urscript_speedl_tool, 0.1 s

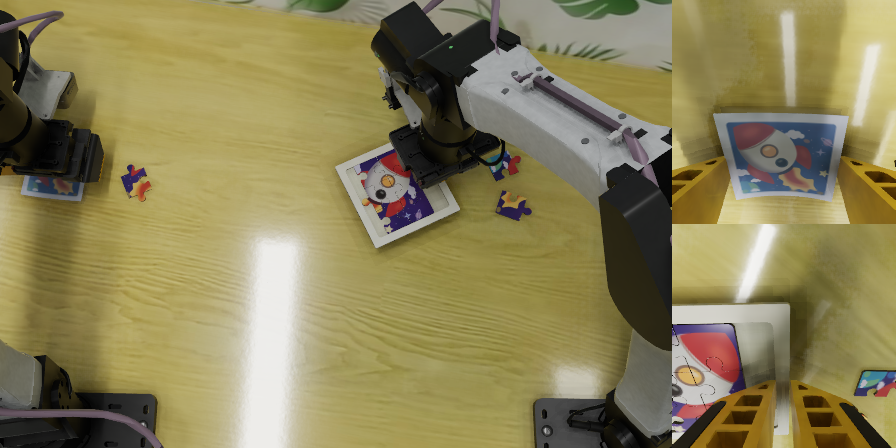R 101 821 299, 1 100 -1, 90 0 43, 8. L -359 844 312, 1 100 -1, 99 -1 -10, 73. Camera 857, -2 96 27, 100 2 0

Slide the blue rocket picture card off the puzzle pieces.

speedl(in_tool([0.000, 0.000, 0.000, 0.00, 0.00, 0.00]), a=5) # right
rq_move(255) # right
speedl(in_tool([0.000, 0.000, 0.000, 0.00, 0.00, 0.00]), a=5) # left
rq_move(27) # left
